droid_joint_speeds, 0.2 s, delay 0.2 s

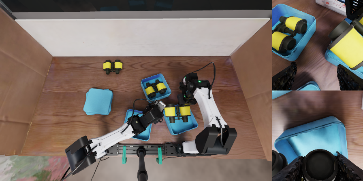R joints -2 96 79 -76 2 -6, 284 -271 140, -6 -5 -100, 6 -100 4, 48. L joints -62 86 54 -11 -11 -14, 240 -98 156, 54 -52 -66, -68 -73 3, 58. Camera 65 28 898, 38 1 -93, 0 -100 -1

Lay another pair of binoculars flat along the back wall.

[0.27, 0.23, 0.28, -0.06, -0.10, 0.97, 0.95, 0.31, -0.37, -0.01, -0.52, 0.17, 0.19, 0.38]
